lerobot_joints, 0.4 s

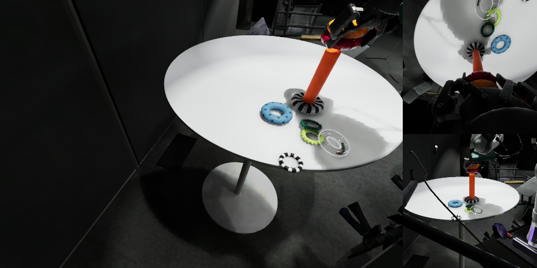R joints 22 -2 -24 -141 -24 161 39, 572 -13 218, 39 -13 -91, 30 95 -1, 87. Camera 265 536 423, 62 -29 -73, -42 -91 1
{"j1.pos": 22.4, "j2.pos": -1.9, "j3.pos": -24.0, "j4.pos": -140.9, "j5.pos": -24.2, "j6.pos": 161.1, "j7.pos": 38.9, "grip.pos": 98}

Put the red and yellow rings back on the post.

{"j1.pos": 22.7, "j2.pos": 1.4, "j3.pos": -25.0, "j4.pos": -140.8, "j5.pos": -23.3, "j6.pos": 165.1, "j7.pos": 38.4, "grip.pos": 82}
